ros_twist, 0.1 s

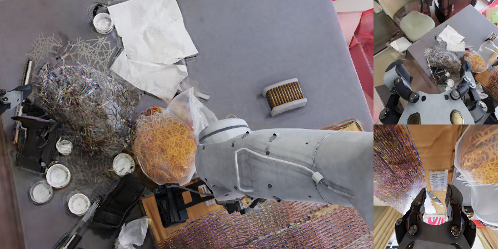R 350 -37 39, -2 0 -100, 92 39 -2, 48. L 461 339 247, 80 -23 -56, -28 -96 -1, 120. Camera 186 12 1052, 26 3 -96, 11 -99 0

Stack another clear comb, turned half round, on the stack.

right_twist: {linear: {x: 0.006, y: -0.206, z: 0.041}, angular: {x: -0.03, y: 0.11, z: -0.78}}
right_gripper: {position: 0.048}
left_twist: {linear: {x: 0.000, y: 0.000, z: 0.000}, angular: {x: 0.00, y: 0.00, z: 0.00}}
left_gripper: {position: 0.120}
